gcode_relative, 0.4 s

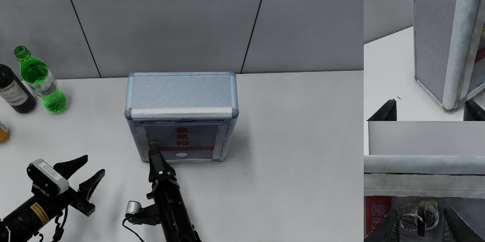R 401 53 138, 95 30 -8, 8 1 100, 27. L 377 187 148, 73 -57 -37, -61 -79 0, 44. Camera 150 -12 861, 42 1 -91, -1 -100 -1

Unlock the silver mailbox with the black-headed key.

T1 G91 G1 X4.8 Y1.5 Z-0.9 A0.0 B0.0 C0.0 S26.9
T2 G91 G1 X0.0 Y0.0 Z0.0 A0.0 B0.0 C0.0 S44.9
